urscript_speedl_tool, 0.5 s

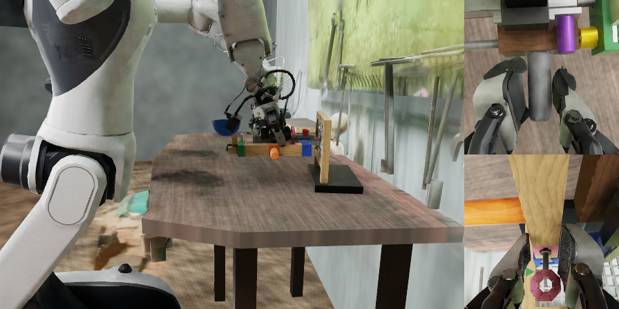R 132 217 1026, 34 94 -2, 10 -2 99, 26. L 94 237 1136, -7 68 -73, -99 3 12, 21. Camera 336, 0 24 97, 100 0 0

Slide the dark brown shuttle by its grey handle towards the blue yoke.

speedl(in_tool([-0.002, 0.000, 0.001, 0.00, 0.00, 0.00]), a=5) # right
rq_move(255) # right
speedl(in_tool([0.000, -0.024, -0.001, 0.01, 0.01, -0.01]), a=5) # left
rq_move(255) # left
